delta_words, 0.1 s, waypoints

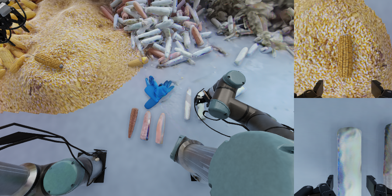R 353 722 254, 0 100 1, -99 0 16, 64. L -584 433 475, -7 100 2, -33 -1 -94, 88. Camera 753, 1 93 38, 100 -1 0

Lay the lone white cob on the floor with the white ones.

R right 26 up 68 away 8 cw 7 open 7 L left 1 tipaway 0 close 1
